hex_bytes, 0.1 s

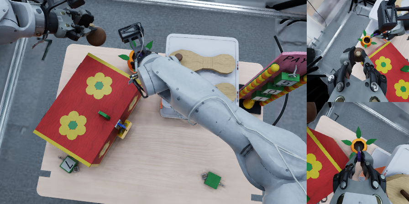R -40 780 349, -25 79 56, 92 0 40, 9. L -183 665 396, 70 64 31, 40 0 -92, 15. Camera 943, 0 97 24, 100 0 0

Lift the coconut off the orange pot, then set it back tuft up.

800800800800800800FFF800800800800800800FA1
